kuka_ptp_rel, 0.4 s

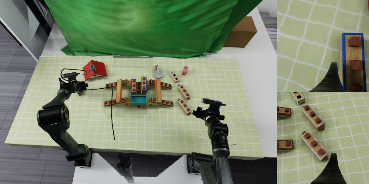R joints -7 49 -30 -1 32 2, 243 -333 169, 66 -11 -74, -14 -99 2, 56. L joints 13 103 -57 3 17 -4, 406 407 50, 49 14 -86, 28 -96 1, 58. Camera -83 -6 977, 45 3 -89, 5 -100 0

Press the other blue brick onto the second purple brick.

R: GRIP(57.3)
L: PTP_REL {A1 -0.08, A2 3.21, A3 -0.23, A4 1.05, A5 -2.99, A6 -1.05}
L: GRIP(57.3)
